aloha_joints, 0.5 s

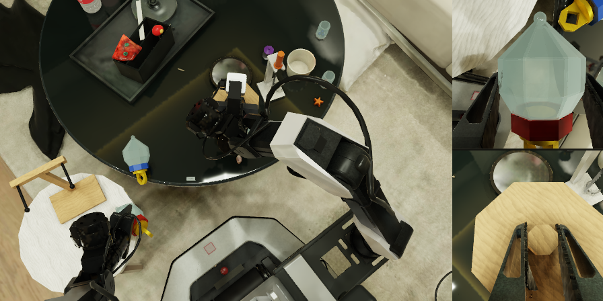R joints 23 127 -78 11 -46 53, 462 -264 154, 59 -52 -61, -67 -74 -1, 22. L joints -26 126 -53 -20 -11 -67, 386 116 80, 44 -42 -80, 48 -64 60, 66. Camera 167 -18 992, 23 -17 -96, -59 -81 0
[-0.451, 2.195, -0.917, -0.354, -0.198, -1.165, 0.65, 0.409, 2.224, -1.354, 0.189, -0.808, 0.932, 0.22]

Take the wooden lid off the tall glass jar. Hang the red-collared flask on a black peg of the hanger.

[-0.564, 2.289, -1.140, -0.254, -0.245, -1.607, 0.51, 0.440, 2.481, -1.964, 0.934, -0.917, 1.442, 0.08]
